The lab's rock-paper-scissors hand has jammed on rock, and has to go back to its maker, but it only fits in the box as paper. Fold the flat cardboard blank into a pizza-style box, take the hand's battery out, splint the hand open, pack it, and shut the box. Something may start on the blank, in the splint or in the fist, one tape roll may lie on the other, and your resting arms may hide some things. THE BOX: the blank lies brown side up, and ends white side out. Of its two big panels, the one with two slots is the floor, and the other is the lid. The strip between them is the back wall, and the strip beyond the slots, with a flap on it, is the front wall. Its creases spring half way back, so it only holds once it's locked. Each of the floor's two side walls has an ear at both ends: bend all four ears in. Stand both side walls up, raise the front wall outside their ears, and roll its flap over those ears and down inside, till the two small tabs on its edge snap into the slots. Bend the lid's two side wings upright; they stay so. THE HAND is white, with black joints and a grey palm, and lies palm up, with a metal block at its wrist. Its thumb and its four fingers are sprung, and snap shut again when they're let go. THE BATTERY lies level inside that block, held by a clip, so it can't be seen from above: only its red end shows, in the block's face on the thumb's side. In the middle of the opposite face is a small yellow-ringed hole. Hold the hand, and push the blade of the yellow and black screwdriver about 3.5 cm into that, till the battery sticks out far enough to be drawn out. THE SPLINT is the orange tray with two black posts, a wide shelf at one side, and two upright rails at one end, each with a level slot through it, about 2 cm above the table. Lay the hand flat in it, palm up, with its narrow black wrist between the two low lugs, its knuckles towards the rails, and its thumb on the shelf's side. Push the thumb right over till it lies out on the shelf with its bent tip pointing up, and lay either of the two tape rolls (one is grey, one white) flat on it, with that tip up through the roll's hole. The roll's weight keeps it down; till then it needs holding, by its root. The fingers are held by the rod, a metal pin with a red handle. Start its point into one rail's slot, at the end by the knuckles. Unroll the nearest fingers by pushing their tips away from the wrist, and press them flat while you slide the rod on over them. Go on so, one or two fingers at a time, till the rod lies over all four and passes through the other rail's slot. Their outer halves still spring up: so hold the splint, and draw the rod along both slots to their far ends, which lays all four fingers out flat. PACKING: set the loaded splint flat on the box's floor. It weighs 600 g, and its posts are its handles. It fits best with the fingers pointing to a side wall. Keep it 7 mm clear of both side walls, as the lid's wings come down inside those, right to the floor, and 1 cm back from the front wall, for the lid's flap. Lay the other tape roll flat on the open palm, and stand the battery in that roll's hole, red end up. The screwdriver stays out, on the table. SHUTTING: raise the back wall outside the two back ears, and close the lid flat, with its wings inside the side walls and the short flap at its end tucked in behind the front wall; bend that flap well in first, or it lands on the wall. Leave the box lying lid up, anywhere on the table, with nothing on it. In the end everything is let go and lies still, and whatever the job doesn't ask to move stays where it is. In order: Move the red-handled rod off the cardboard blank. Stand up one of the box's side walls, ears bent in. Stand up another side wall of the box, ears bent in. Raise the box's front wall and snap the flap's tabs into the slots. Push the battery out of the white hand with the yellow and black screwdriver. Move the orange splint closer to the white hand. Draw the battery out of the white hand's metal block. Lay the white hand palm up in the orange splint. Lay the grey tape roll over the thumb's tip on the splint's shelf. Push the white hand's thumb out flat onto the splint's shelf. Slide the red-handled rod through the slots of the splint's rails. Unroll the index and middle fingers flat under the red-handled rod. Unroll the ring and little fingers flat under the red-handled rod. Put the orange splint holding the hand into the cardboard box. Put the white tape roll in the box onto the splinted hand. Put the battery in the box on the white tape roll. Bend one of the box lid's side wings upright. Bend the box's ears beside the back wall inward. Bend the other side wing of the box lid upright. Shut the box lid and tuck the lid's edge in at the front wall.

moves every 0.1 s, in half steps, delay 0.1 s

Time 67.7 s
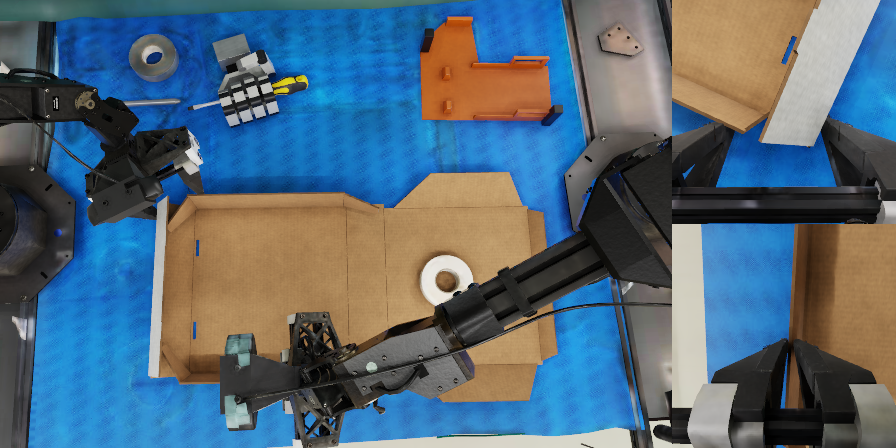C578 R481680237460592494492504600003 L443684297526588461409509461062

R504526522504502494498 L536486506
R505526521504500494498 L536488504501504502500
R504526522504500494498 L537490504
R504528522504500494498 L539490503501504502500
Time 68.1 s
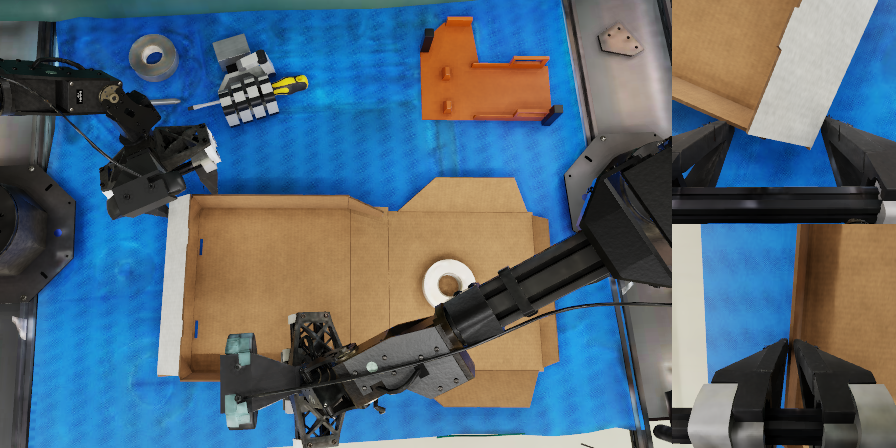C578 R481680237461592494492504600003 L448682297521589459407505463062

R504528522504500494498 L531490504
R504528522504500494498 L527490505
R504528522504500494498 L525492506500502500500
R504528522504500494498 L530494506
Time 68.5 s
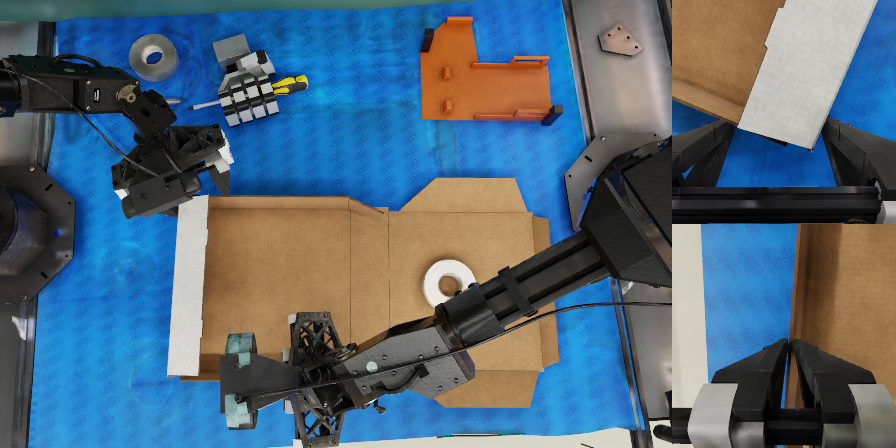C578 R481680237461592494492504600003 L451682297518589458407502464062

R504528522504500494498 L530494506500502500500
R504528522504500494498 L525494506
R504528522504500494498 L523492505
R504528522504500494498 L521492505
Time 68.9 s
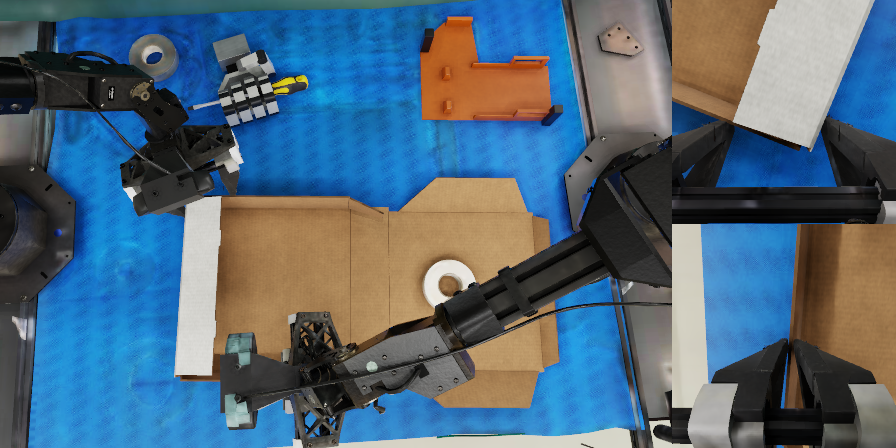C578 R481680237461592493493504600003 L453682297516589457406500465062

R504528522504500494498 L518492504
R504528522504500494498 L518492504
R504528522504500494498 L517492505
R504526522504500494498 L517492505
R504526522504500494498 L517492505
R504526522504500494498 L517492505
R504526522504500494498 L517492505
R504526522507498495498 L517492505
R502526523505500496498 L517492505
R504526522504500494498 L515492505
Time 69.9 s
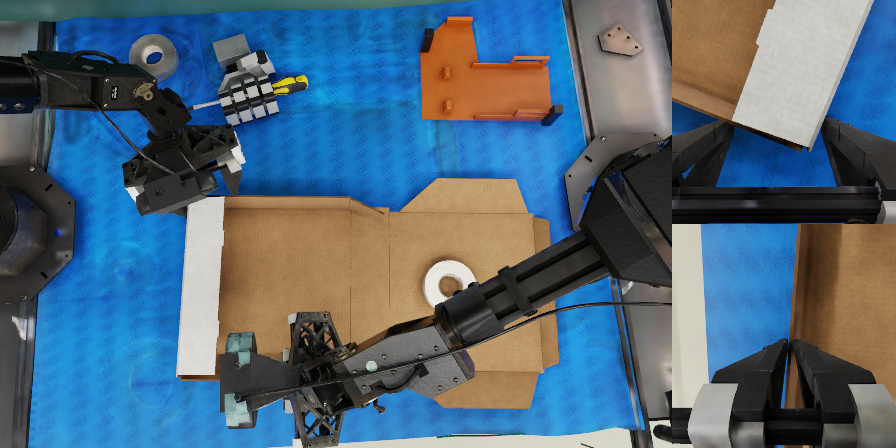C578 R481680238461592493493504600003 L454682297516589457406500465062

R502526523505500496498 L512494504
R503526520505498496498 L508496504
R503526520505498496498 L508496504
R503526520505498496498 L508496504
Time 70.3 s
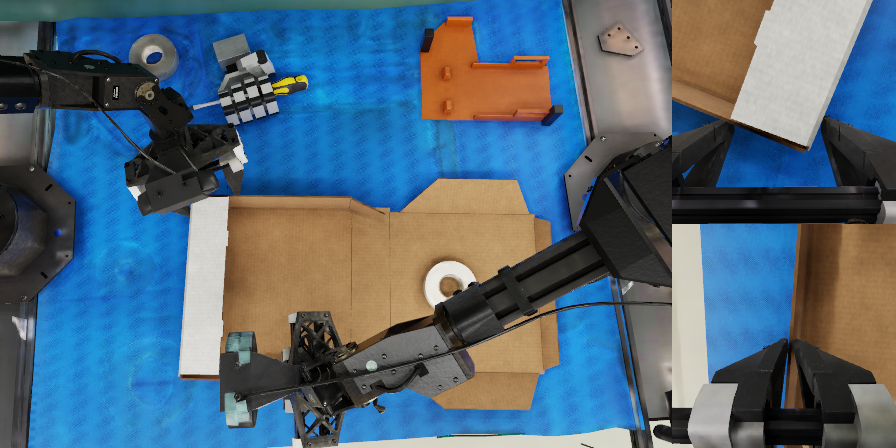C578 R481680238461592493493504600003 L455681297516589458406501466062

R503526520505498496498 L508496504
R503526520505498496498 L510494503
R503526520507498495498 L507496502
R503526520507498495498 L507496502
R504528522507498495498 L507498502
R504528522506498494498 L505494502508494487500
R504528522507498495498 L503490501516490473500
R503528520505498496498 L497486499521488465500
R503528520505498496498 L496486499525486462500
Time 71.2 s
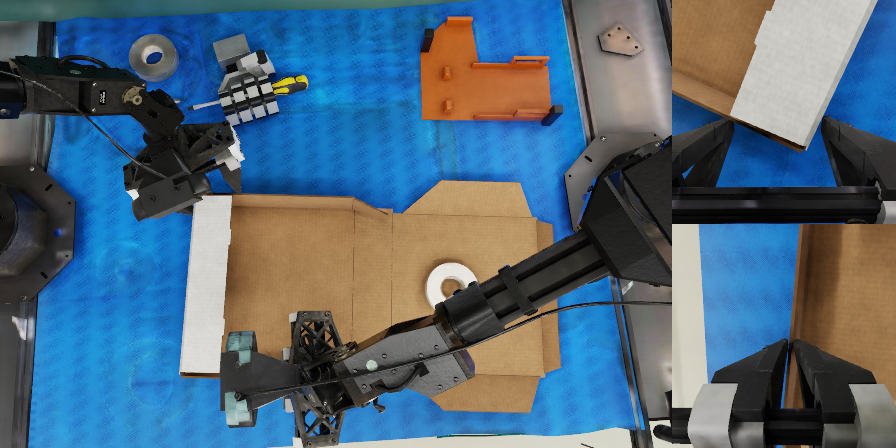C578 R481680238461592494493504600003 L455681298526590464408512463062

R501526521505498496498 L495488498523486462500
R501526521505498496498 L494488500523484464500
R500524519505498496498 L495490498522488467491
R501526521505498496498 L495492498523492470491
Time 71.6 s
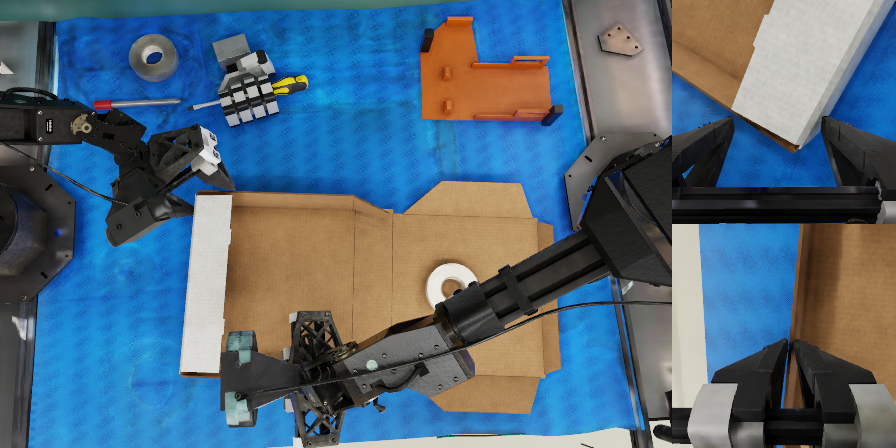C578 R481680238461592494493504600003 L455678298548585480416538461061

R503528520505498496498 L495496493525506481495
R503528520507498495498 L494498489528518490500
R501526521505498496498 L494500489530526496500
R501528521505498496498 L493504487534530499500
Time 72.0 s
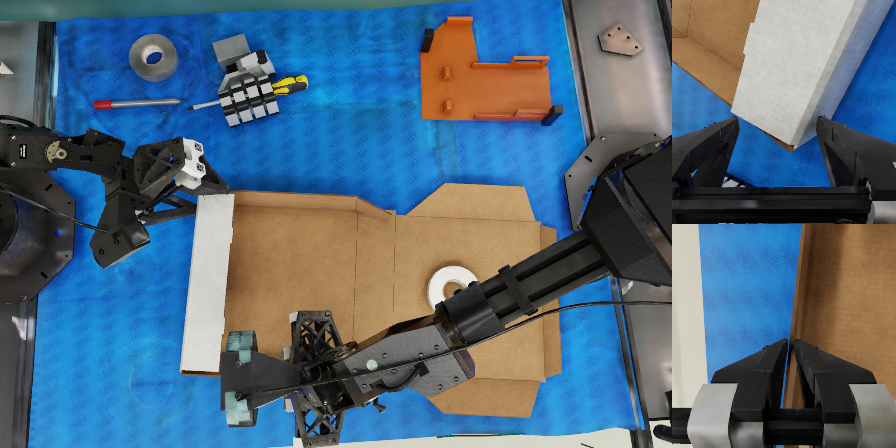C578 R481680238461592494493504600003 L455677297557581491420553473055

R501528521505498496498 L492506490533528503485
R501526521505498496498 L490508491532526508485
R501526521505498496497 L492508494529518517491
R501526521505498496497 L497510497529510528500
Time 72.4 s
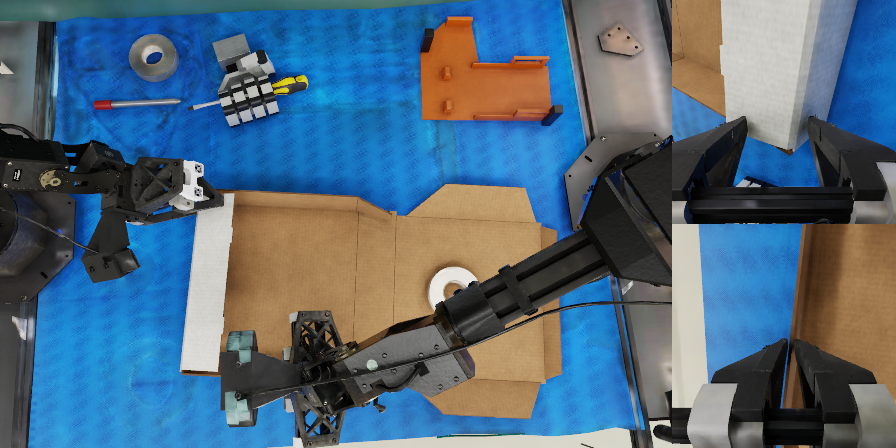C578 R481680238461592493493504600004 L454677295554584497416554494041

R501526521505498496497 L497512503528506537500
R501526521505498496497 L498512507531504540500
R501526521505498496497 L496512508530502542500
R501526521505498496497 L494512508527500541500
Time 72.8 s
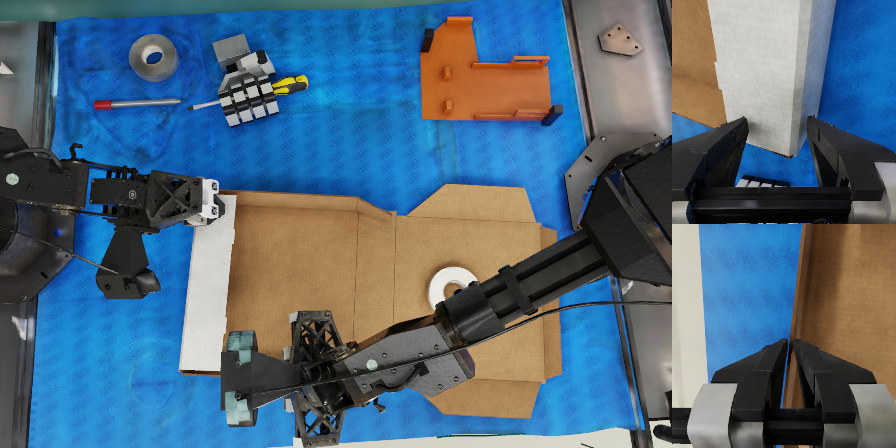C578 R481680238461592493493504600004 L454678293536593508407536501040

R501526521505498496497 L494514506526498542500
R501526521505498496497 L494514506524496543500
R500526519505498496497 L494518506520496538488
R500526519505498496497 L494522506516496533488
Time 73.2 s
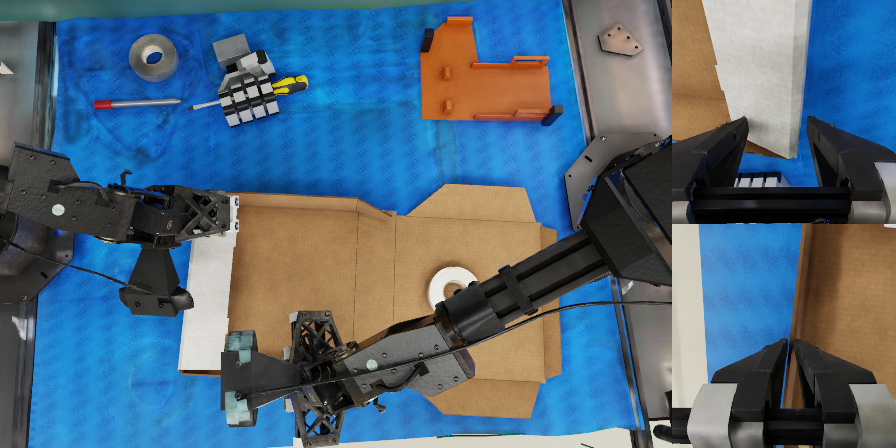C578 R481680238461592493493504600004 L454680293512597521401512502037

R502528518505498496497 L493528509512494528493
R502528518505498496497 L496532508509494524500
R504528518505498496498 L494532508508494523500
R502526516505498496498 L496528508507494519500
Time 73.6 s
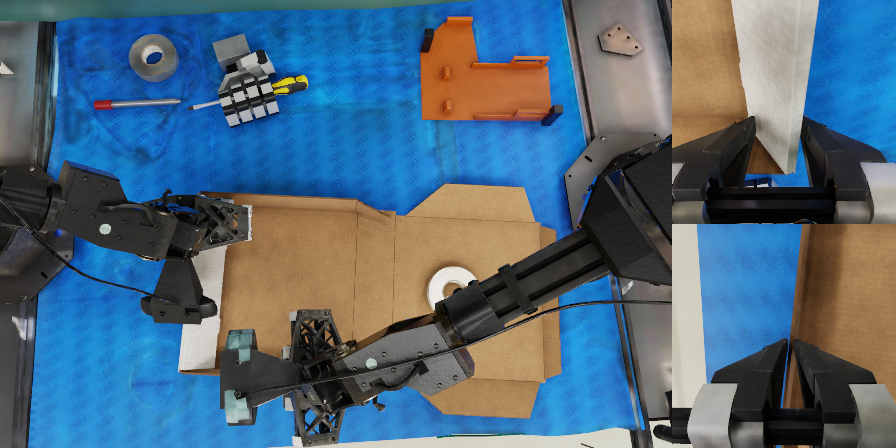C578 R481680238461592494493504600003 L453684293495596527400495499028

R502526516505498496498 L496522508505496515500
R503526516505498496498 L492512507503500501481
R504528518505498496498 L488504508503504490481
R504528518505498496498 L488500508502506482488
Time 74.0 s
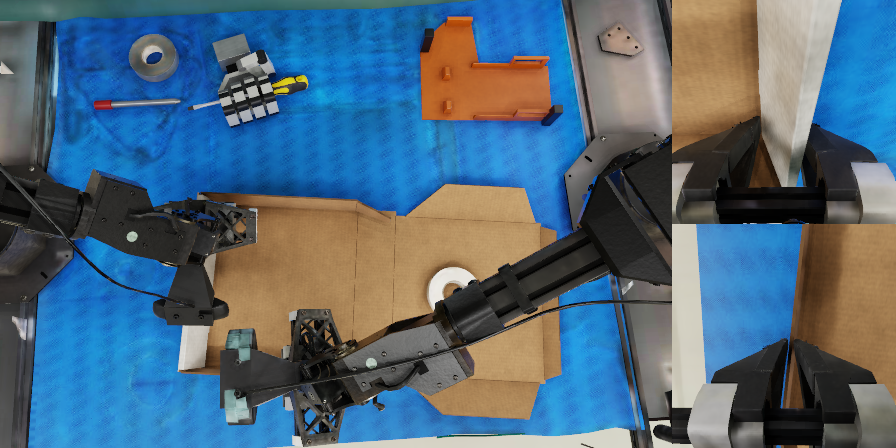C578 R481680238461592494494504600003 L452687293488595528401489497018

R502528516505498496498 L490496508501508480495
R502528516505498496498 L487496507502508482500
R503526516505498496498 L484496508502506482500
R504528518505498496498 L488496508502504489487
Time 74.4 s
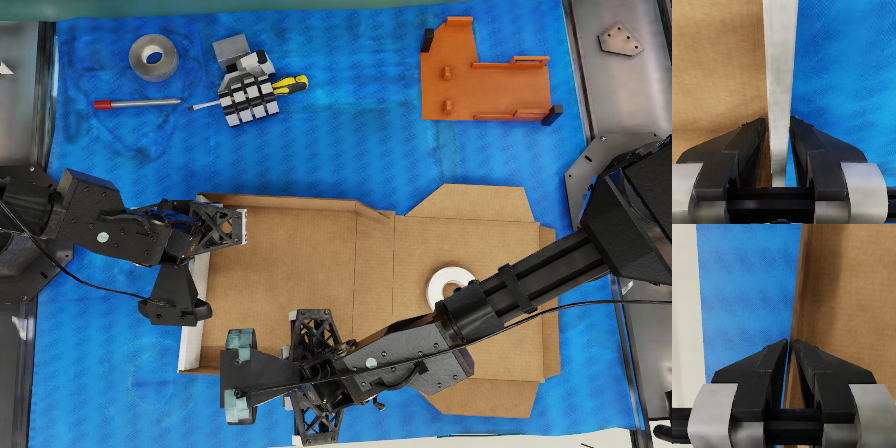C578 R481680239461592494494504600003 L451687293500596528400500500013

R505528515504498494498 L491496510502504493490
R505526513504498494498 L497496510503502497492
R505526515504498494498 L497498510504502499492
R505528515504498494498 L497496510504500499492
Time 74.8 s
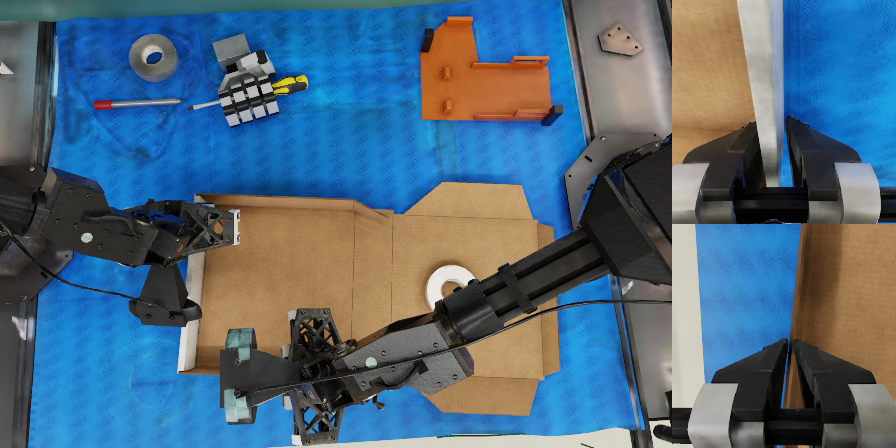C578 R481680239461592494493504600003 L450687293503596528400503502008

R505528515504498494498 L497496510
R505528515504498494498 L497498510
R505528515504498494498 L497496510
R505528515504498494498 L497496510
R505528515504498494498 L497498510
R505528515504498494498 L497498510
R505528515504498494498 L497496510
R505528515504498494498 L497496510
R505528515504498494498 L497498510
R505528515504498494498 L497498510
R505528515504498494498 L497496510
R505528515504498494498 L497498510
R505528515504498494498 L497498510
R505528515504498494498 L497498510
R505528515504498494498 L497498510
R505528515504498494498 L497496510
R505528515504498494498 L497498510
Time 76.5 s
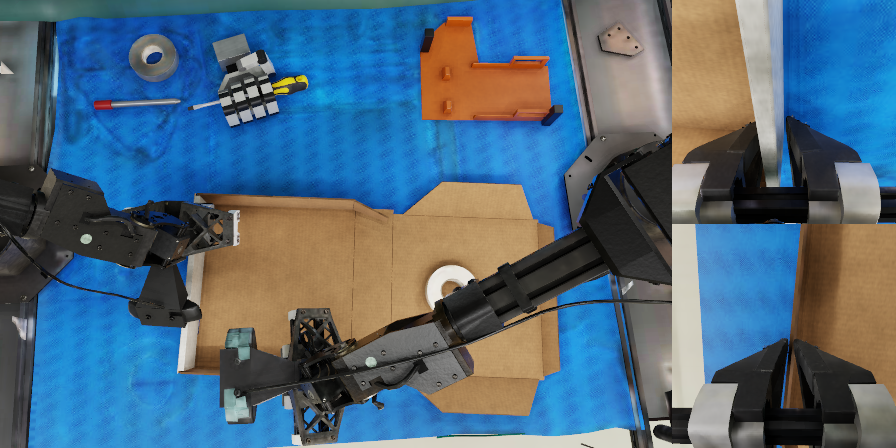C578 R481680239461592494493504600003 L450687293504596529400503502008

R505528515504498494498 L498498507
R507528513504498494498 L498498507
R507528513504498494498 L498498507
R507528513504498494498 L498500505
R507528513504498494498 L498500505
R507528513504498494498 L498500505
R507528513504498494498 L498500507
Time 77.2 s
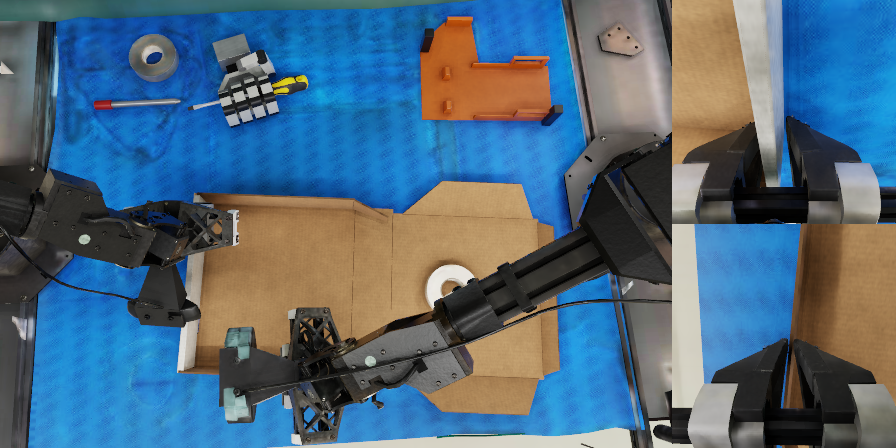C578 R481680239461592494493504600003 L450687293504596529400503503008

R507528513504498494498 L498500507
R507528513504498494498 L498498505
R507528513504498494498 L498498505
R507528513504498494524 L498500505500500500524
R507528513504498494524 L498500505500500500524
R506524511505498496517 L497502503500500500518
R501508504 L497502503
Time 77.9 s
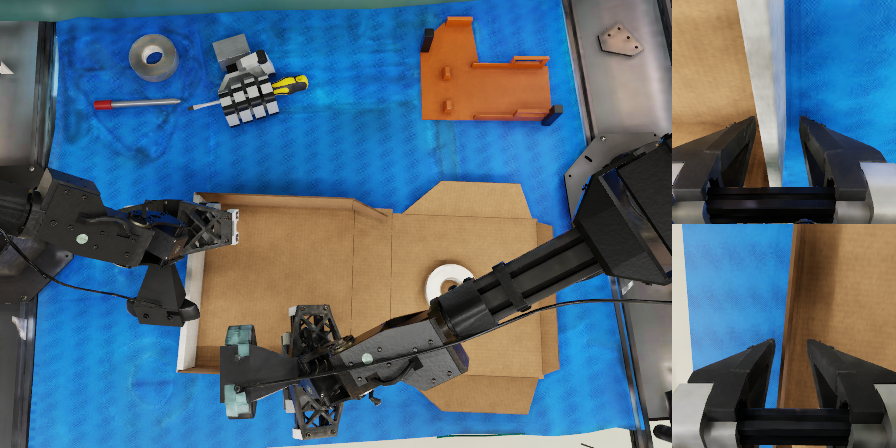C578 R481683240463593495493502600024 L450687293505595529400504503029

L497502503
L497502503
L495502504
L495502504
L497502503
L497504503
L497504503
L497504503
L497504503
L497504503
L497504503
L496504501
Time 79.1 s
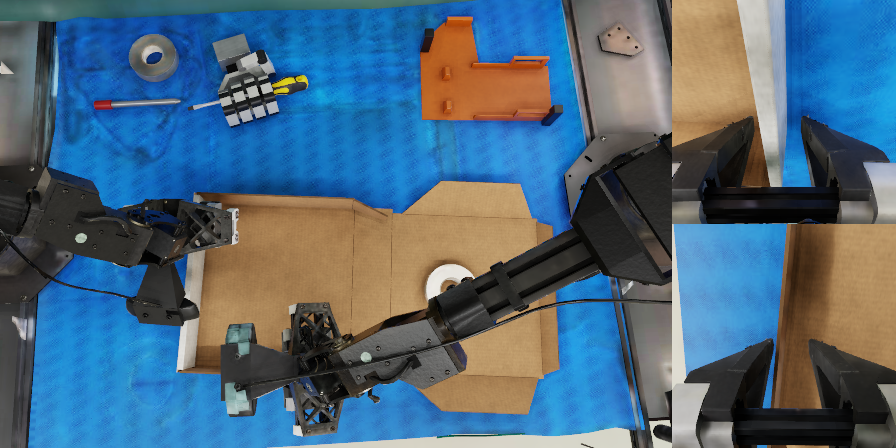C578 R481684241463593496493502600025 L450686293505595529400505503031

L496502501
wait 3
R510476503 L494472489
R520452501 L493442479
R523428505 L495418474499500498500
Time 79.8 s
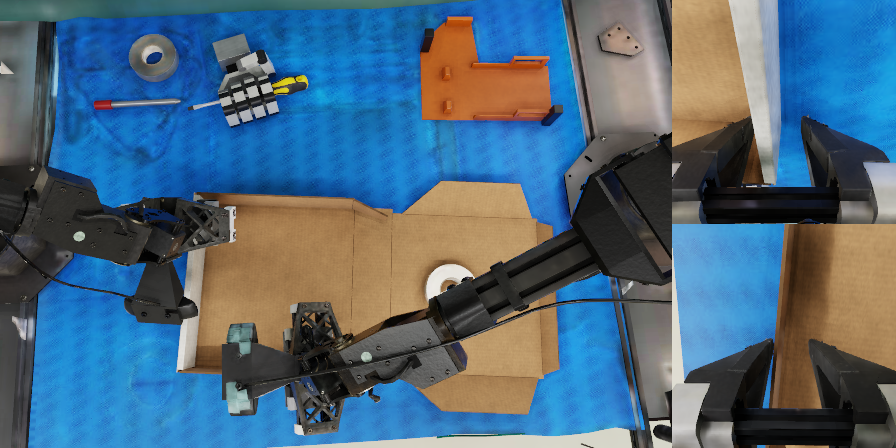C578 R482684242464593497493501600026 L449685293503595530400503501031

R524414502 L501412468497500497500
R529422511 L503424480497492497509
R533436522 L504436492497486497509
R538454540 L507458514496474495505
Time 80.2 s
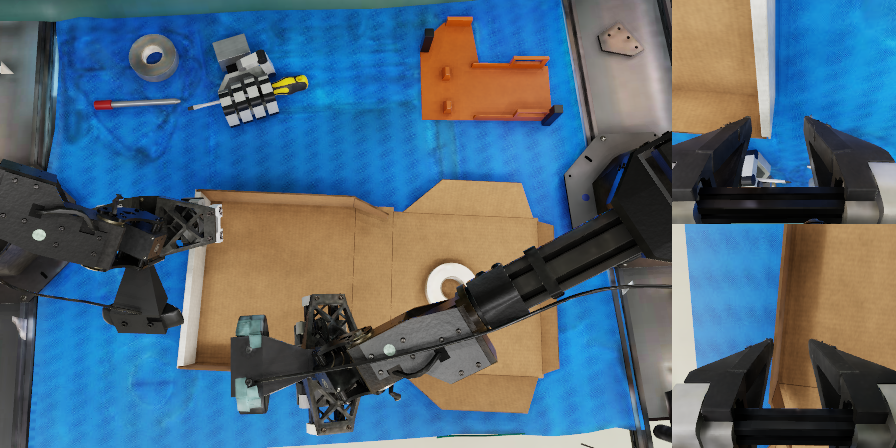C578 R487673244464593497493501600026 L447672291501596529400502498037

R537468557 L511474530494464494500
R535476568 L512484545494456494500
R532480578 L511488549494454494500
R534484577 L511492549494454494500
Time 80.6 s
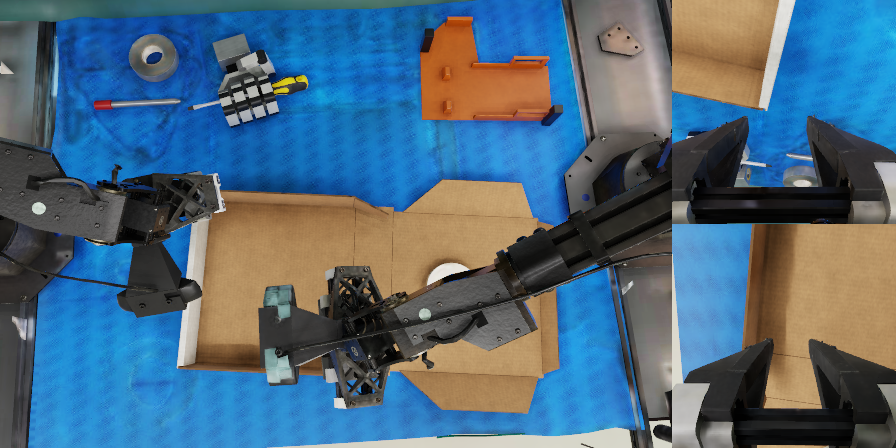C578 R494670252464593496492501600026 L447669296497596526403504476040

R535486575 L511494549494454494500
R537488574 L511494549494456494500
R537490574 L511494549494456494500
R537492574 L511492549494456494500
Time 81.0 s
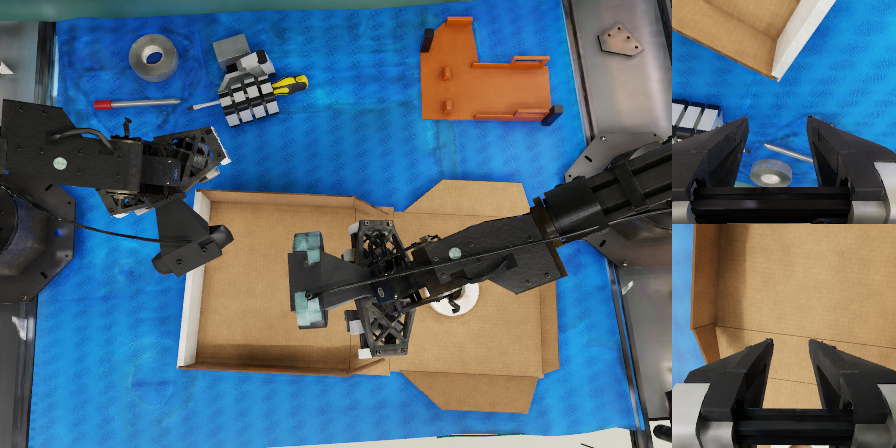C578 R501668265464593496492501600026 L447669305493597521413504450040

R538492576 L512492551494456494500
R535494575 L514494550494456494500
R531496574 L514494550495456493500
R524498574503502501500 L514492550495458493500
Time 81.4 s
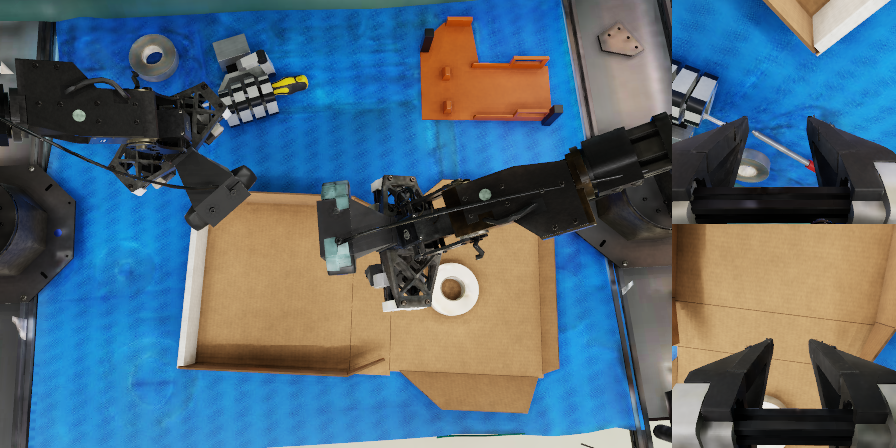C578 R507667278463593496491501600026 L447669313490598515430503428040

R521500575504500501500 L512492551495458493500
R512498576507498502518 L512492553495458493500
R506500576509500501518 L514492552495460493500
R498502577511498500511 L512492553497460492500
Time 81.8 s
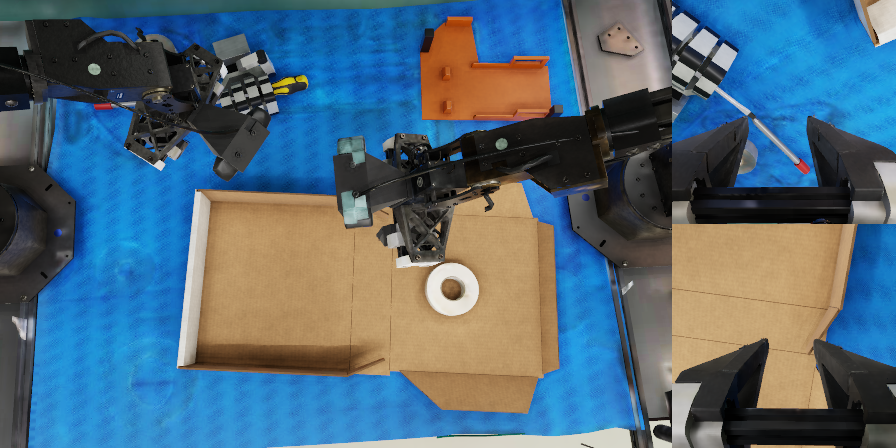C578 R510667291463593499490497599037 L447669322489599509451502413040

R491504577513496502500 L512492553497460492500
R481504579516496503500 L512492553497460491500
R475506579518496502500 L513492555497462491500
R467508580520494501500 L513490555497462491500
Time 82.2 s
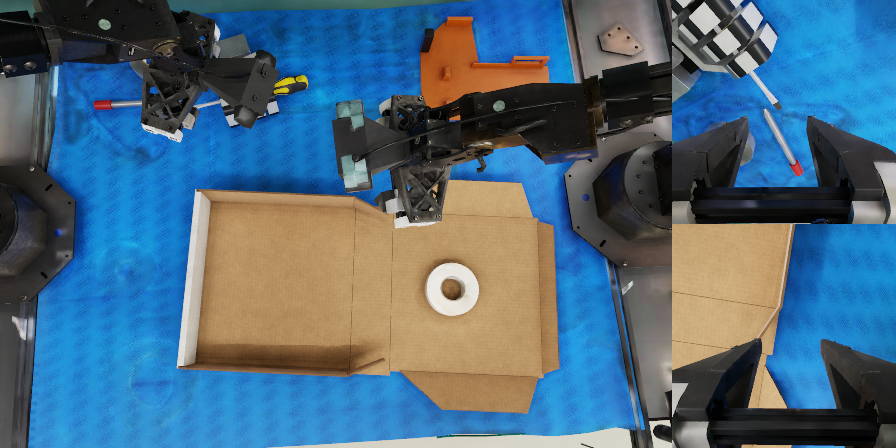C578 R509667304461592506487488598043 L448669330490599504474501403040

R459506581520494503500 L513490555497462492500
R457504581520494503500 L513490555497464492500
R455504582520494503500 L513490555499464490500
R456504584523494505500 L513490555499464490500
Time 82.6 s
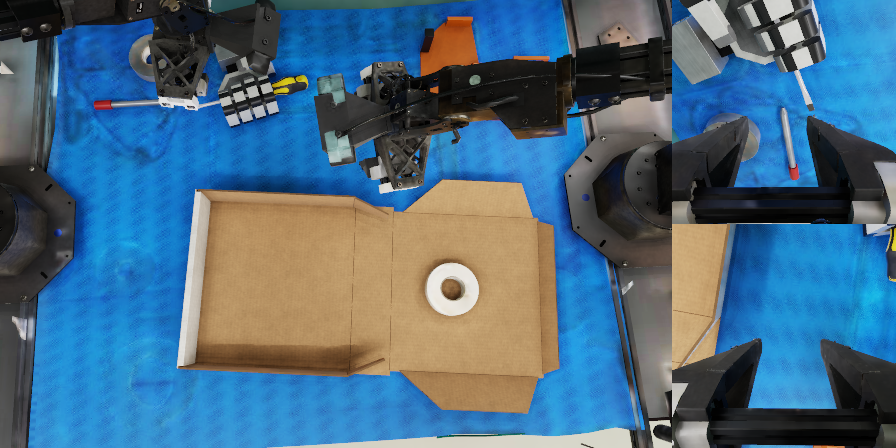C578 R503668317460590516482475595043 L449669339493600499497499400040

R456504584523494505500 L514488557499466490500
R457504581521492505500 L514488557499466490500
R456504579520494503500 L514488557499466490500
R454506574518496504500 L512498551499470492500
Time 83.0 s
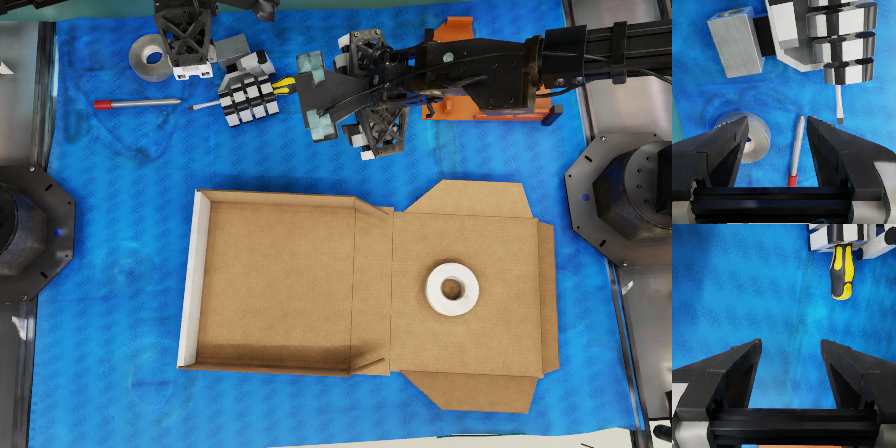C578 R497669330457586526478462590043 L450669348497600496519496402040

R452512562516496503500 L514504544501476491500
R454518544510496503500 L513520529502486493500
R459518529505498502500 L510530517502494493500
R464516519 L510530509502498495500
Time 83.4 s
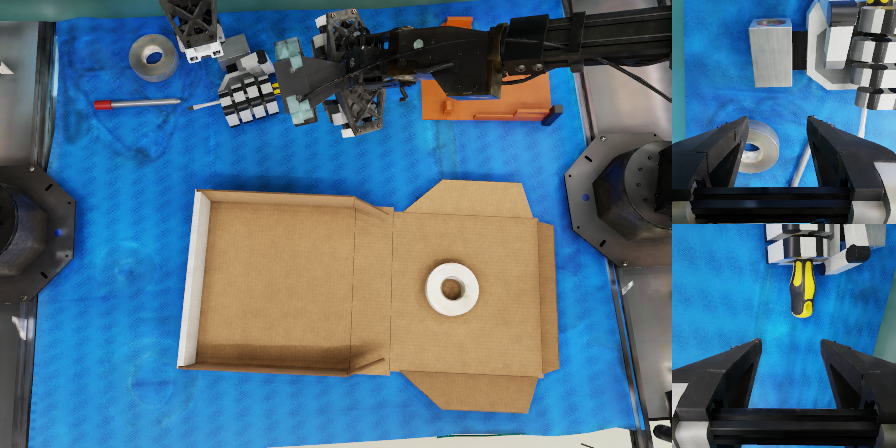C578 R490672339456584532476455586043 L450673354500600494531494405040

R473510514 L506522504
R474508511 L505508502
R476508511 L505498502
R478508510 L505494502
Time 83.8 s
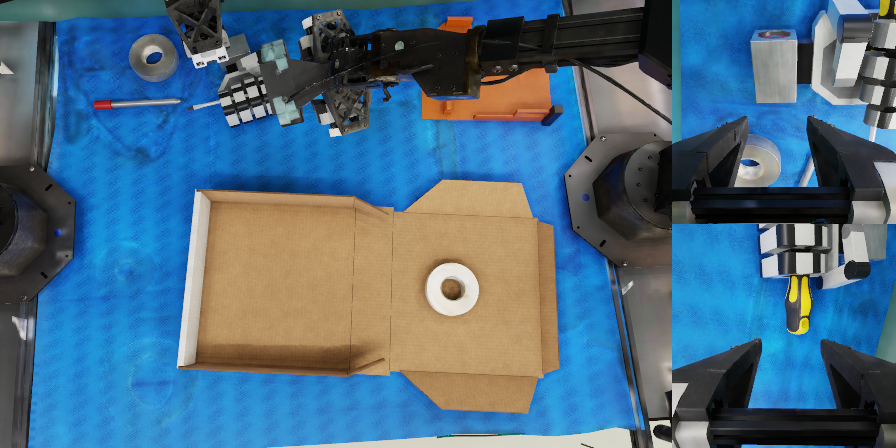C578 R486675340455584532475454585043 L451677355501600494531494405040

R479506507 L505494502
R479504507 L505494502
R479506507 L505492502
R480506505 L505492502
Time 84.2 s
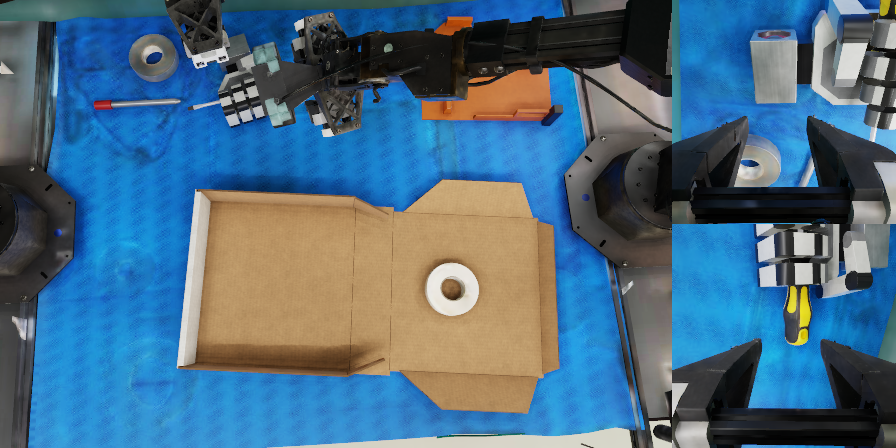C578 R484677340456584532474454585043 L451677355501600494531494405040

R484502503 L504492501
R489498504 L504492501
R491496503 L503494501
R493494505 L503494501
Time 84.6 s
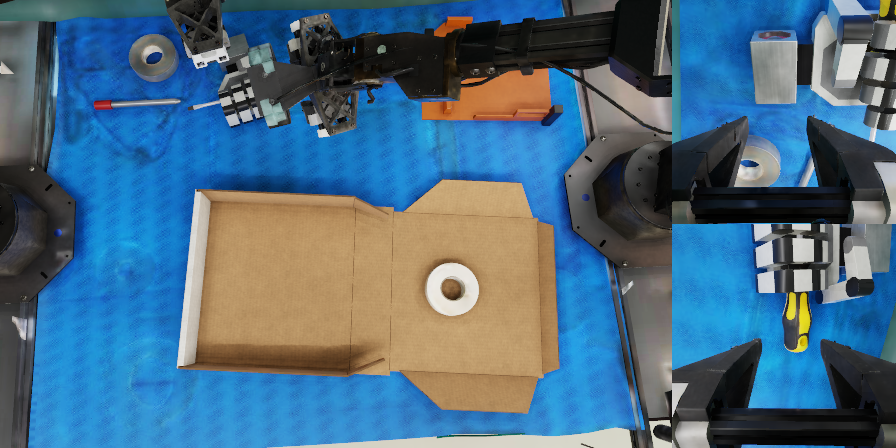C578 R482678341456584532475454585043 L451677355501600494532494405040

R492494503 L503494501
R493494505 L503494501
R492494503 L503494501
R492494503 L503494501
R492496503 L503494501
R496500501 L503494501
L503494501
L503494501
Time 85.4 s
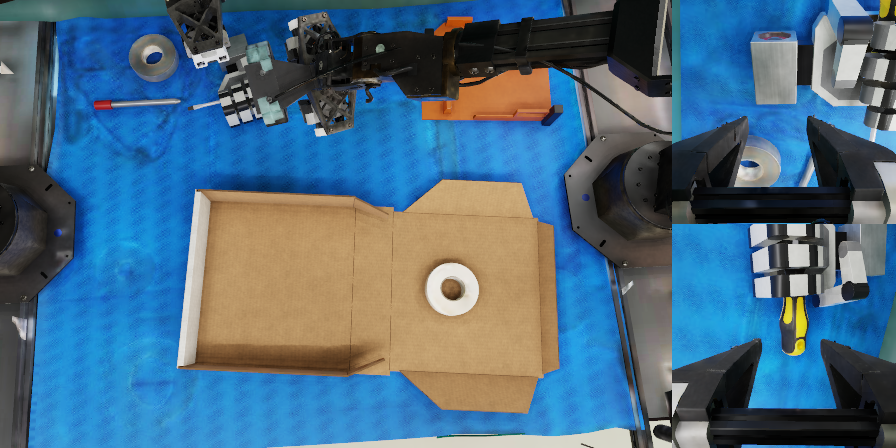C578 R481677341455583532476454585043 L451677355501600494532494405040

L503494501
L503494501
L503494501
L503494501
L503496501
L503496501
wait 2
R494508508494496506496 L505504502
R492518513486492514500 L506512504501498497500
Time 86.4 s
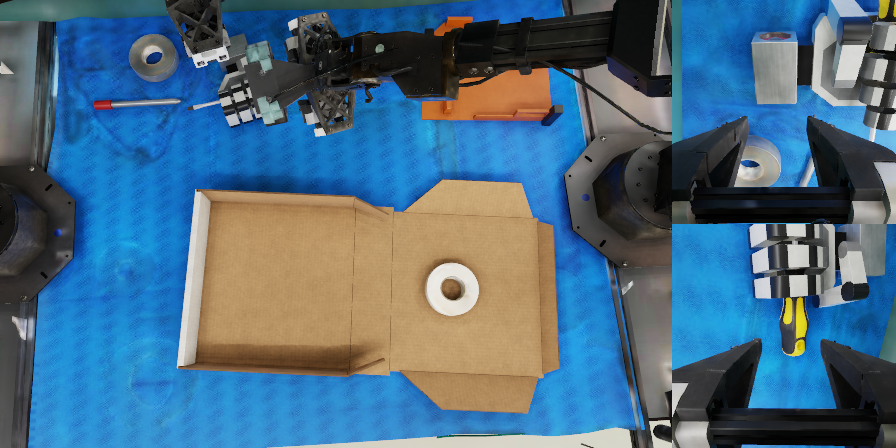C578 R481677341454583532476454585043 L451677355502600495532495405040

R493528522481492517500 L506518506
R498536524480494516500 L508526504
R497538516484498510500 L504534501
R496534508489502504500 L504536501
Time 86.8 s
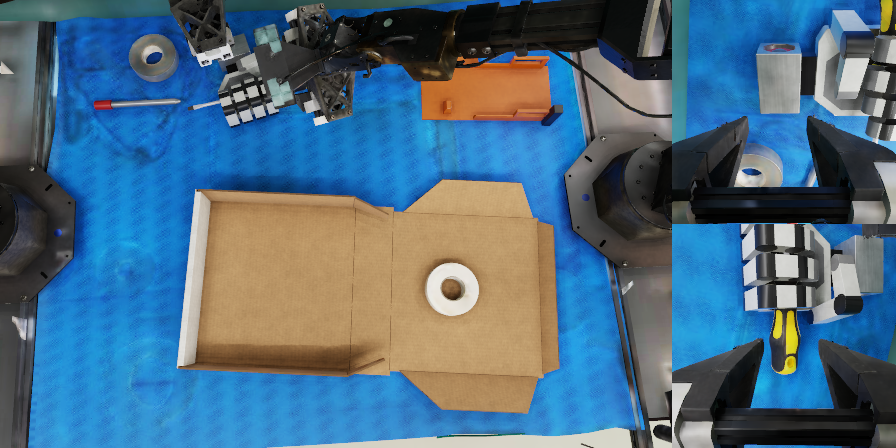C578 R478680344444580521474459587040 L453678356504600497532495405040

R496530501492502501500 L502536499
R497520499 L500528500
R494512500 L499526496
R491510503 L499526496
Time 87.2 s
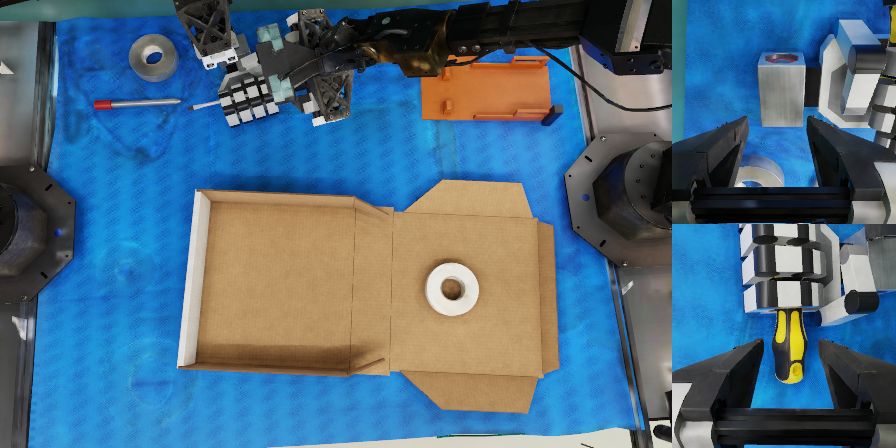C578 R478684345444581518475463589040 L454681357504600497532496405040

R491512503 L499528496
R492512503 L496530495
R492510503 L495530493
R494506502 L495526493
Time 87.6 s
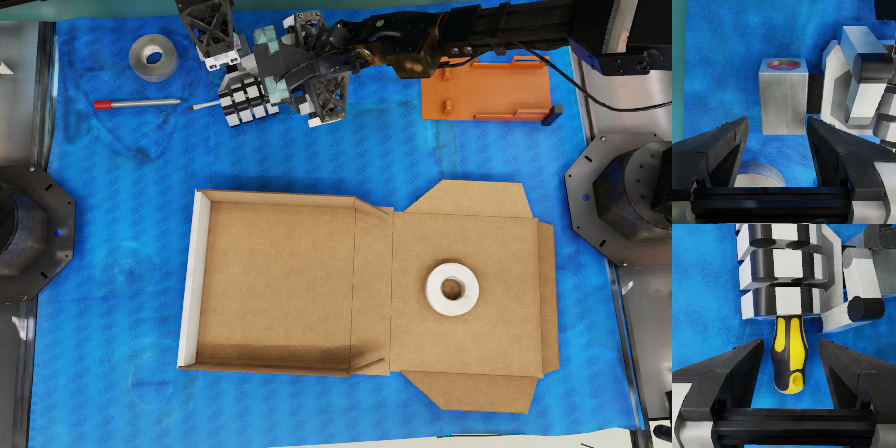C578 R476687345444581518475463589040 L454683357505600497532496405040

L493522492
L493522492
L493522492
L493522492
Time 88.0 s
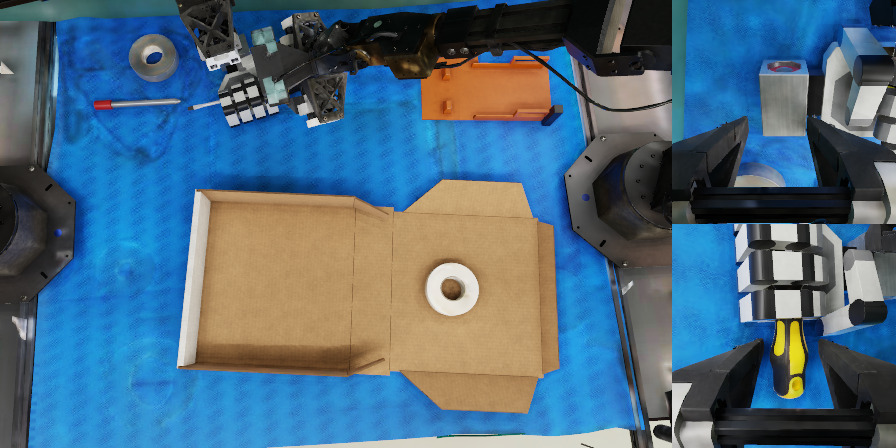C578 R476687346444581518475463589040 L454683357505600497532496405040

L493524492
L493522492
L493522492
L492522490
L492524490495498504500
L493524492
R500500500500500500460 L492528488496500506500
R500500500500500500460 L489532487494500506500
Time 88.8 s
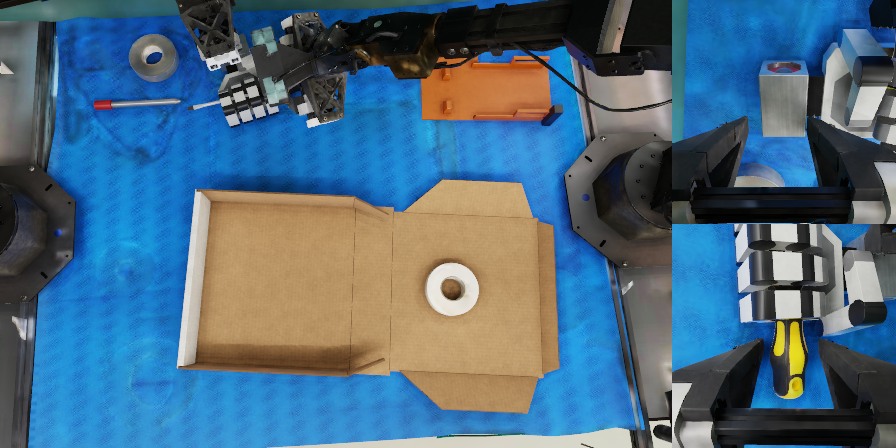C578 R476687346444581518475463589033 L454683357505600497533496406040

R500498500501500502474 L489536487494500506500
R500500500500500500476 L486540484493500509500
R502500499500500500476 L483546483493500509500
R502500499500500500476 L484546480493500509500
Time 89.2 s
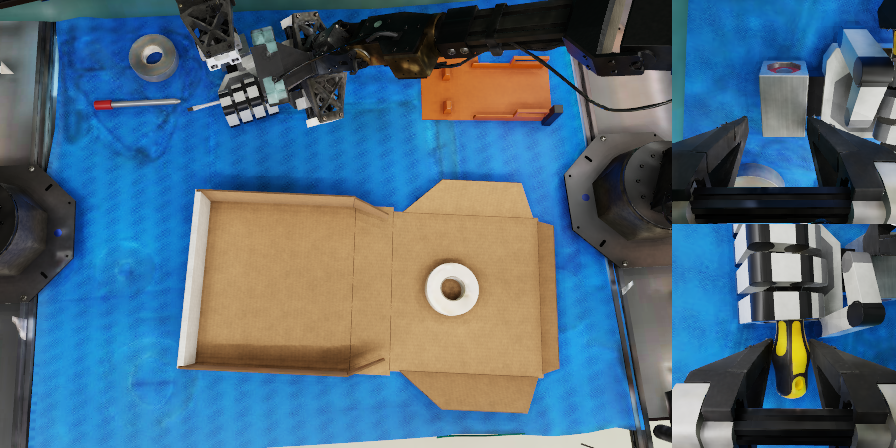C578 R475687346443580518475462589025 L454683357505600497533496406040

L485544482493500509460
L485544482493500509460
L479546484491502512474
L478542487493502511494
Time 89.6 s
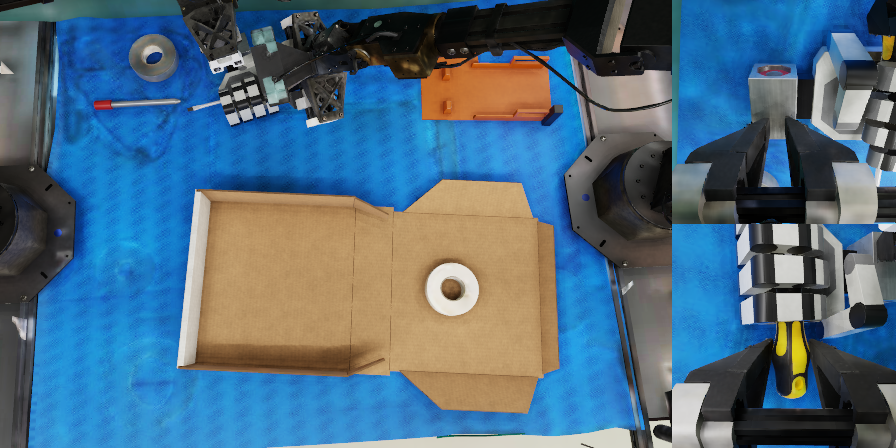C578 R475687346443580518475462589025 L456683356507600497533495406003

L471544485492502513500
L474538486491502512500
L476536485491500512500
L474538486491500512500
L476538487493500511500
L476538487493500511500
L476538485491500512500
L476538485491500512500
L476540485491500512500
L476540485491500512500
L476538485491500512500
L476538485491500512500
L476538487491500512500
L474538488491500512500
L474536488493500511500
L474538488491500512500
L474538488491500512500
R505498502501500496490 L474538488491500512500
R510496503504500492490 L476536487493500511500
R514494504505500490490 L474536488493500511500
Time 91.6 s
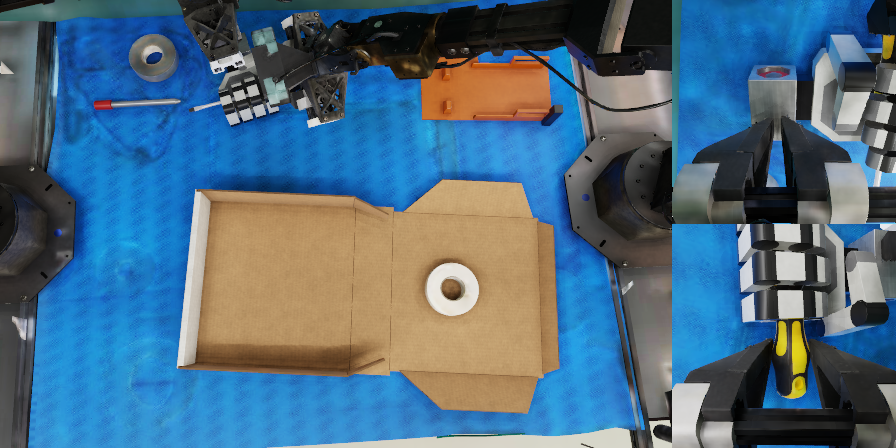C578 R476687346444581518474462589025 L456683356507600498533496406000

R512494504505498490490 L476538487491500512500
R512490504505498490490 L476538487491500512500
R512490504503498490490 L476538487491500512500
R522488509504500492490 L476538485491500512500
